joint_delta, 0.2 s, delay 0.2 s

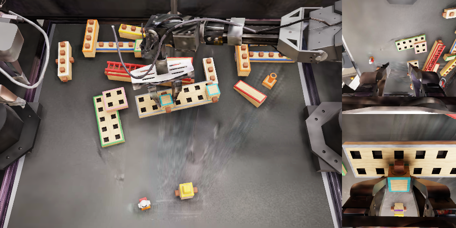R joints -14 38 -24 12 85 61, 70 16 87, -26 -9 -96, 24 -97 2, 31. L joints -10 -45 31 5 86 -13, -11 283 285, 0 -31 -95, 100 2 0, 34. Camera -254 2 729, 41 0 -91, 1 -100 0

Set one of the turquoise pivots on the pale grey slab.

R561551448474527339469
